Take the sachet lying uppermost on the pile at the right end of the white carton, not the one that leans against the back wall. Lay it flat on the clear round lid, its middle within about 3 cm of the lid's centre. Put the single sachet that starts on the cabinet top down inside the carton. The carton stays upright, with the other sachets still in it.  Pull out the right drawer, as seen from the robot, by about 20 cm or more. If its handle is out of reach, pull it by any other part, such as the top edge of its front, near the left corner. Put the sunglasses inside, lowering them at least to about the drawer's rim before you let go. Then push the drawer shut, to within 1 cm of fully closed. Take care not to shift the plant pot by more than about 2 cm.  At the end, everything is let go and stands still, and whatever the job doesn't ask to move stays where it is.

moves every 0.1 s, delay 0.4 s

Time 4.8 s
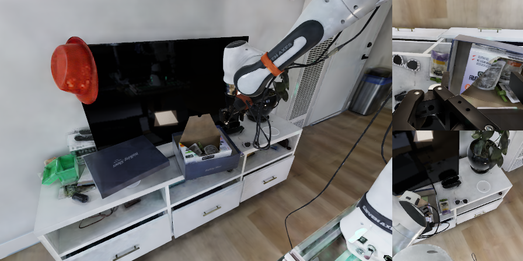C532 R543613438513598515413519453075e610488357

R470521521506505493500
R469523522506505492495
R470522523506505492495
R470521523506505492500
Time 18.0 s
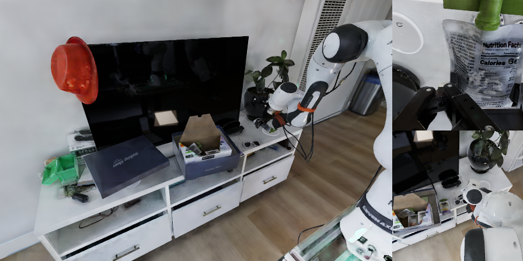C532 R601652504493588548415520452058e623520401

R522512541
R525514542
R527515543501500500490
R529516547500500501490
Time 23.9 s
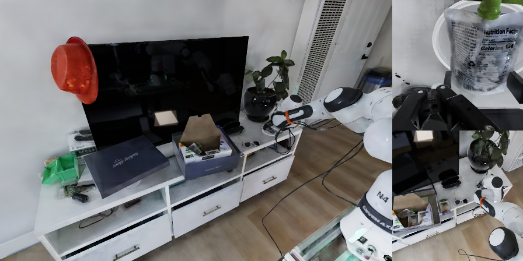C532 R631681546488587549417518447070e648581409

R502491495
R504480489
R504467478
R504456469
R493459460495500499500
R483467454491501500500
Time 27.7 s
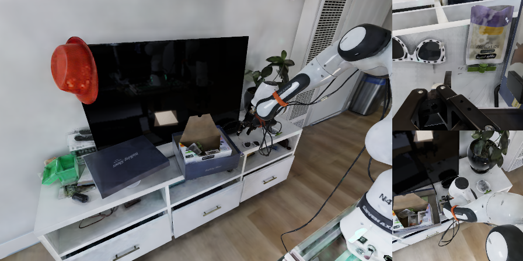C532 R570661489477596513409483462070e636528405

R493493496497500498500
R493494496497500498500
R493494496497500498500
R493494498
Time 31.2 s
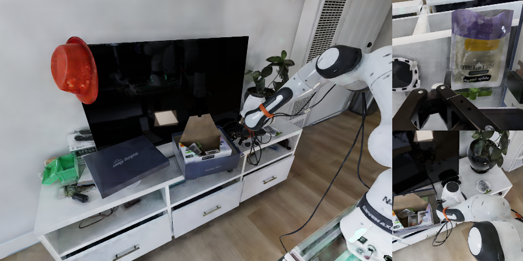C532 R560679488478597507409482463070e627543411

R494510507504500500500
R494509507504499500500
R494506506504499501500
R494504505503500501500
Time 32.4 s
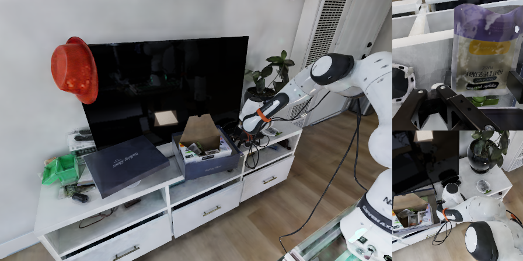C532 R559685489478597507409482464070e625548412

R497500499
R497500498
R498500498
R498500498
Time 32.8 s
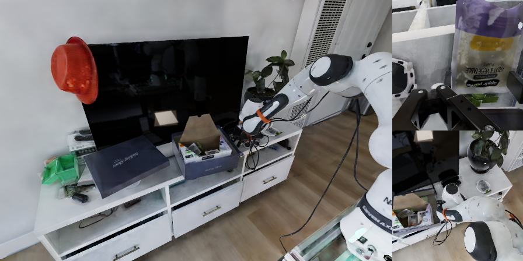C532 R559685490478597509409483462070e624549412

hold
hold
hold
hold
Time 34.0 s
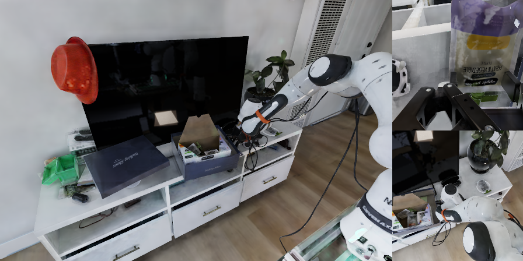C532 R557685490478597510409483462058e623549412

R505501500
R505501500
R509489499
R512476499
R517460497
R520445495
R518429490503496500490
R516420484507493499490
R512414478511489498490
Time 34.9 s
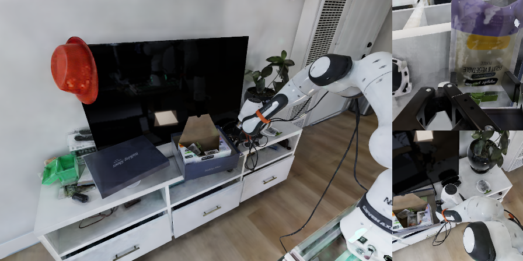C532 R557685490478597510409483462058e623549412

R510412473514486497490
R510435474510489497490
R501442469511491497490
R491445466512492498490
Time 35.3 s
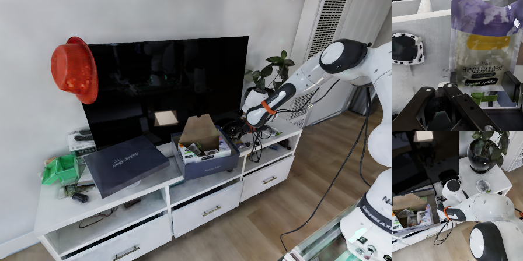C532 R560668492476596515410484460058e628536408

R480457465512497499490
R473467466510501499490
R469474468508505499490
R478480478505504499490
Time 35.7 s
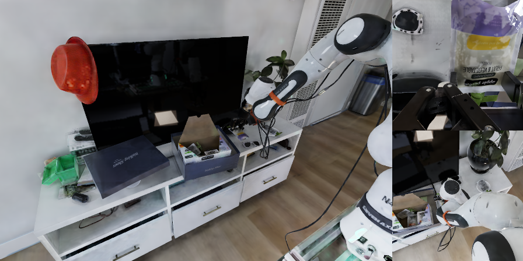C532 R558649488474593525415490449058e626519400

R478483481505505500490
R478485483506506501490
R474488482506506502490
R479489484505505501490
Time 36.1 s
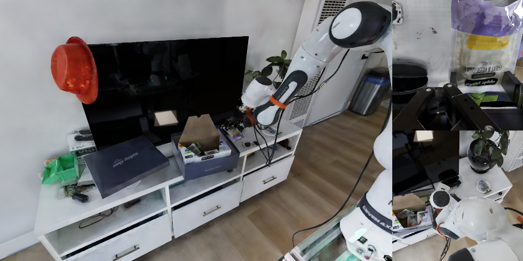C532 R547643478474590534415495447058e614511392

R475489484505505501490
R474490484505506502490
R469492483505507503490
R475495487504505502490
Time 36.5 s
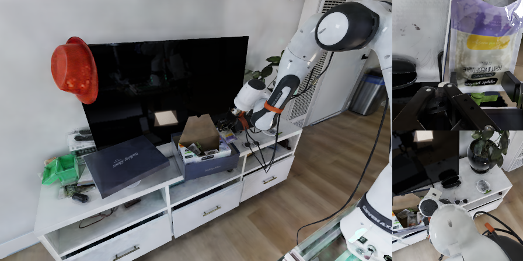C532 R539641473474588539413496451058e601509386

R468498484504504503490
R467499484504504503490
R467500484504504504490
R470501485503504503490
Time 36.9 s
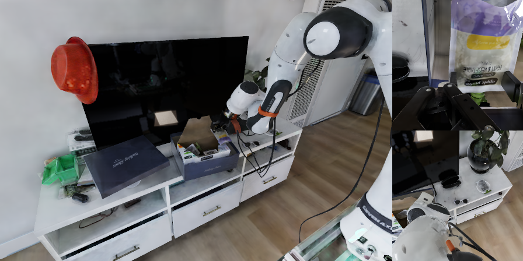C532 R529639468476586546411499455058e586509375

R473502486503503503490
R478502489502503502490
R482502492502502502490
R484502494502502502490
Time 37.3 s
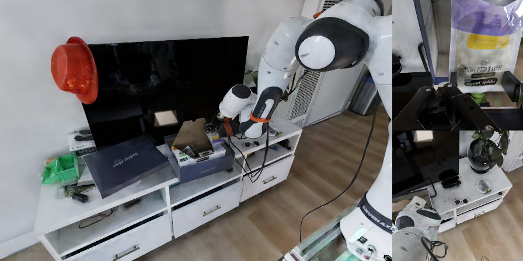C532 R521637464476583550409499459058e577511366

R485502495502502502490
R487502496
R486502496
R485502496
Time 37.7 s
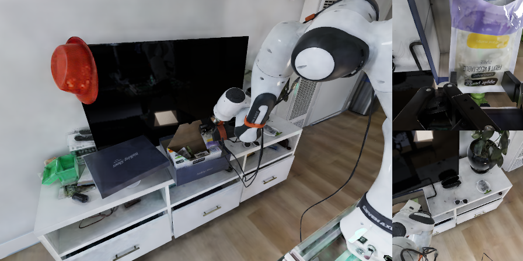C532 R515637460477582553408499461058e572513359

R485502496501501502490
R486502497
R488502498
R490502499
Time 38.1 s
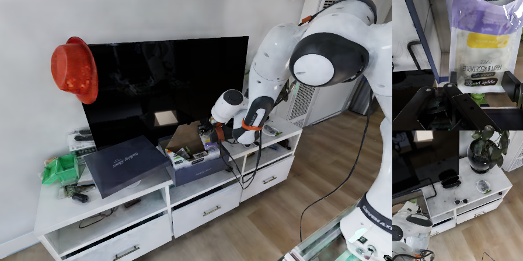C532 R513637459477581554407499462058e570514357

R491502500
R491502501
R492502500
R492502500
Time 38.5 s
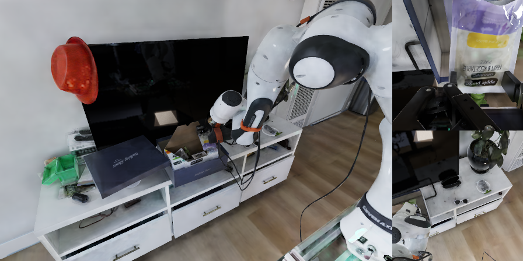C532 R512637458477581554407498463058e569515355

R493502499
R495502499
R497502498
R498502498
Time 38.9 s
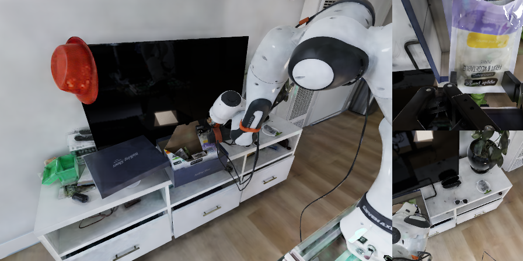C532 R511637458477580555407497464058e568515355

R498502498
R506500503
R513499507
R520497512
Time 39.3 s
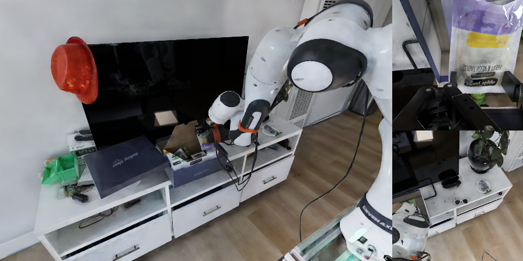C532 R510637459476580555407497464058e568516355

R528496516
R534495511
R535495504
R531495498
R527494492
R524493490
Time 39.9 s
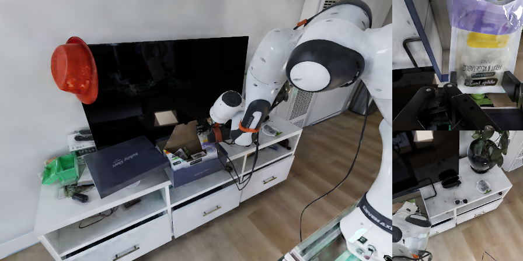C532 R511637460475579555407497463058e568516356

R522492488
R521492488
R520492489
R521492490
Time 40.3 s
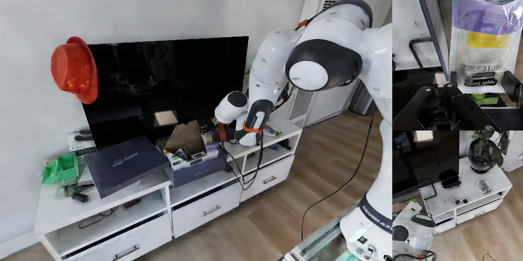C532 R516638461475579555407496463058e568516357

R522492490
R521492493
R520492495
R519492497
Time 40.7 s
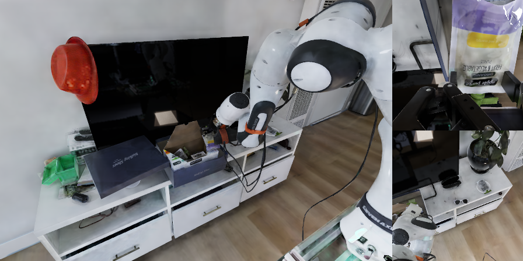C532 R517638458474579555408497461058e568516354

R519492498
R518492499
R515493499
R510494498
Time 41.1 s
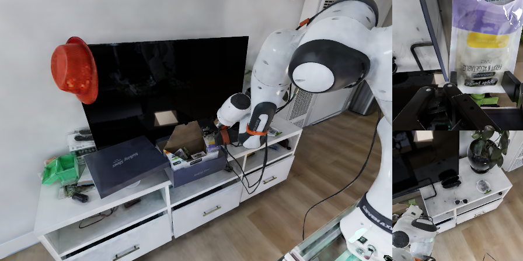C532 R518638456475579555408497461058e568515353

R505497498
R502500499
hold
R499503502
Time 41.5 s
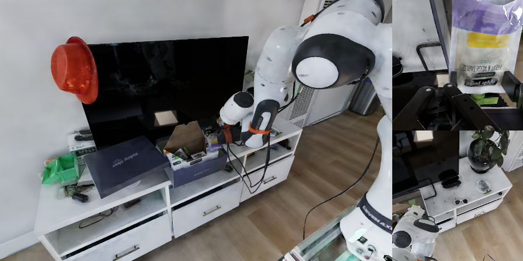C532 R521636456475580555407497463058e569513353

R499503502
R499503502
R499503502
R499503502
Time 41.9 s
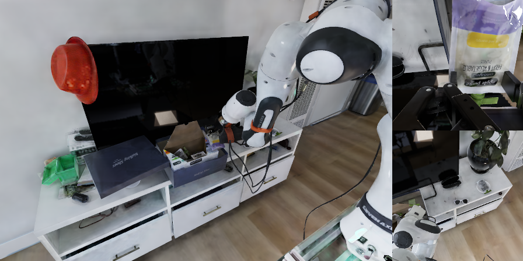C532 R523635455475580555407497463058e571511353

R499502502
R498502502
R498501502
R498501503
R498501503
R499501503
R499501502
hold
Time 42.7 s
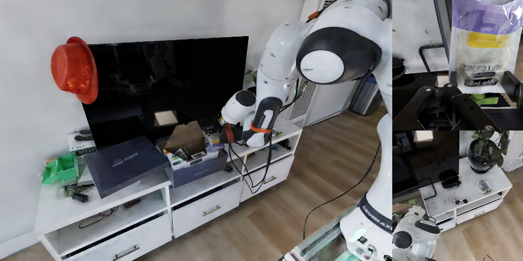C532 R523636455476580554407497463058e570511353

hold
hold
hold
hold
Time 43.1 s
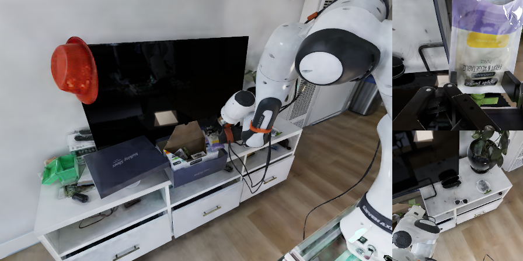C532 R522636456476580555407498463058e570512353

R489499494500498500490
R478500488500497500490
R467500482500495500490
R460500479500494500490
R465500481501494499490
R467500484501495499490
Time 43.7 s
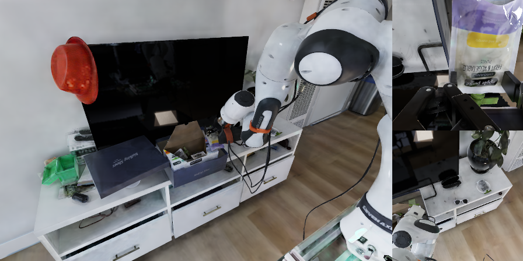C532 R521636455475580555407497462058e570512353

R471501487501496499490
R473502489501496499490
R478501492501497498490
R482501494501498498490
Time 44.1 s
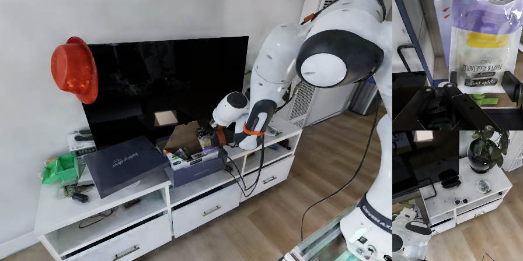C532 R510636450471580552410496457058e569513351

R484501495
R486501495501498499490
R488501496
R490501496
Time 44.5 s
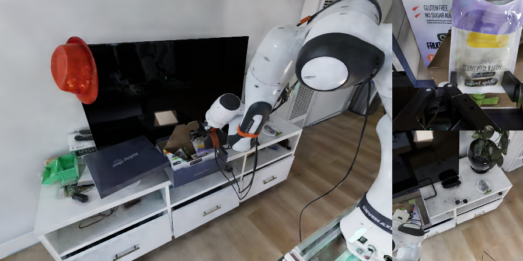C532 R502637446470580551411496454058e568514350

R491501497
R491501496
R492501497501499499490
R494501497
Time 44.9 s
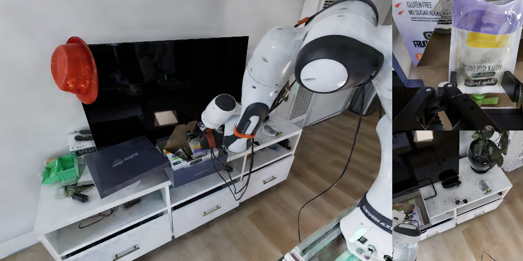C532 R498637445469580551412496453058e567515350

R497501498
R499500498
R499500499
hold
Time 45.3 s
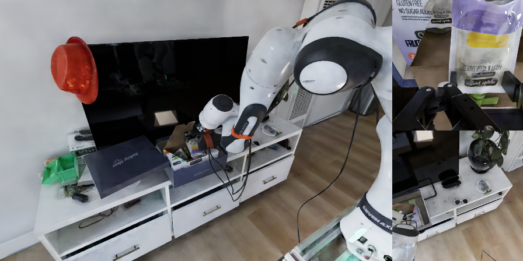C532 R496637444469580551412496452058e566515349

hold
hold
hold
R502499501
R502499502
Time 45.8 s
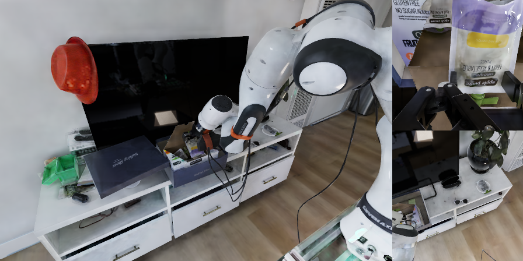C532 R495637444469580551412496452058e566516349

R502499501
hold
hold
hold
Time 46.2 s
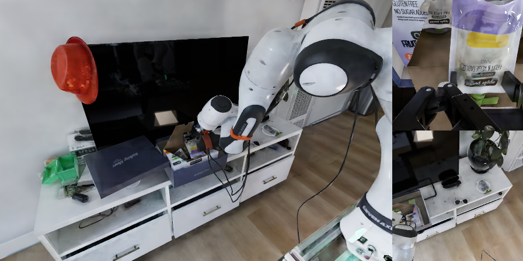C532 R494637444469580551412497452058e566516349

hold
R495504506500498500490
R489508514
R484512520500496500490
R480516525500495500490
R486525516499496500490
R493533505499497501490
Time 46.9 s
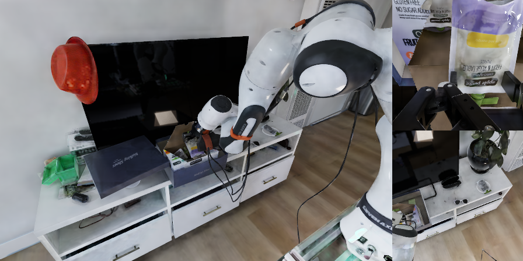C532 R495637444469580552413498452058e566516348

R497538497
R496538492
R494528494500499503490
R492523496500499504490
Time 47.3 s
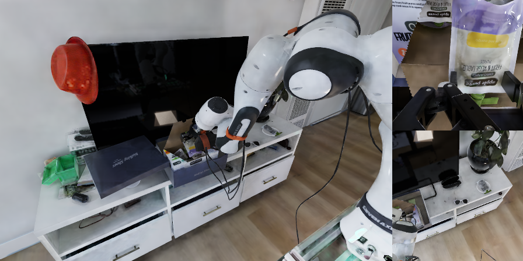C532 R492642449469580551414499449058e564521354

R492519497500499504490
R493516499500500504490
R493515500500500504490
R493513500500500504490
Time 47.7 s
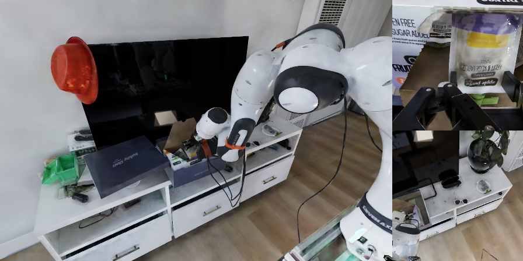C532 R493652447470581550415501448058e560527354

R493512500500500505490
R493510500500500505490
R493510500499500504490
R494510500499500504490
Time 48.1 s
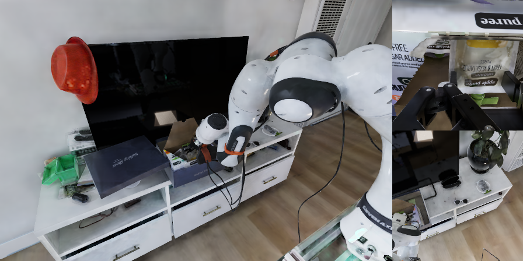C532 R493657447470581550415501448058e558531354

R494510500499500504490
R494509500499500504490
R495508500499500504490
R495507500499500504490
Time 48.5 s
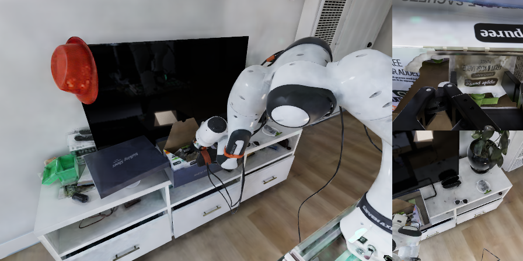C532 R493660446470581550415501447058e557534354

R495507500499500504490
R496506501499500504490
R497505501
R498503501
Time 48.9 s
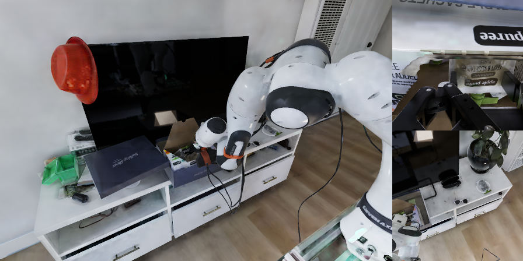C532 R493661447470581550415501447058e557535354

R499502501
hold
hold
hold
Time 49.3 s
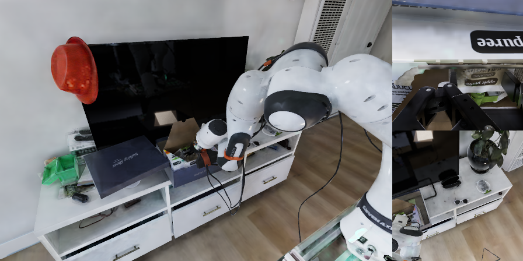C532 R492662447467580550415498447058e556537354

hold
hold
hold
R501499499
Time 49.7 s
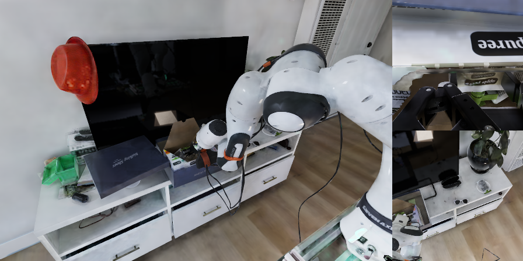C532 R492663447466580550415497448058e556538355

R501499499
hold
hold
R501499499
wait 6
R501499499500500499514
R501499499500500499512
R501499499500501499512
R501499499500501499506
R501498500
R501498500
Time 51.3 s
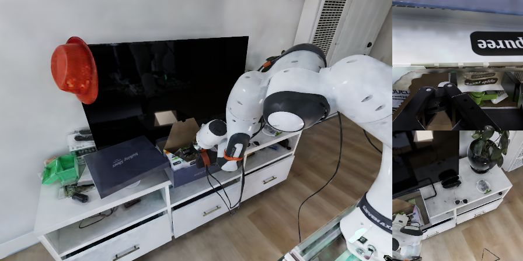C532 R491663447466580550415497447058e556538355

R501498500
R502499500
hold
hold
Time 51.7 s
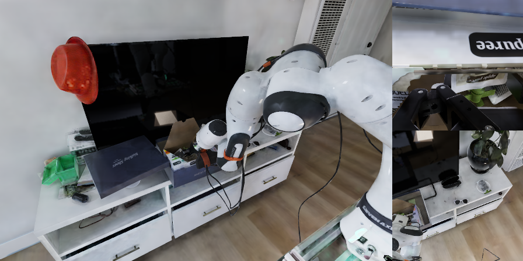C532 R491663447466580550415497447070e556538355

hold
R502489496
R504477493
R507463490
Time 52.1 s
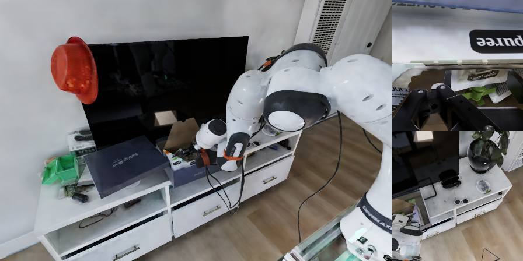C532 R491663447467580550415497448070e556537355

R510452488
R521451492497500498495
R532454497494501496495
R542468508490502494486
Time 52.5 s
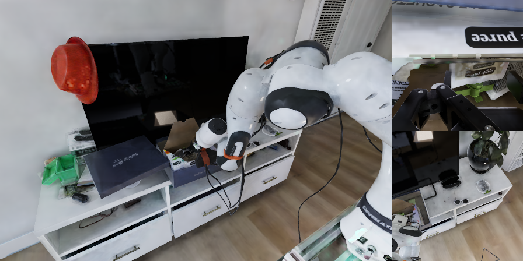C532 R491660446467580550415497448070e557534354

R545479516488502493489
R545487522487501493492
R543491526487501494490
R541494526487501494490
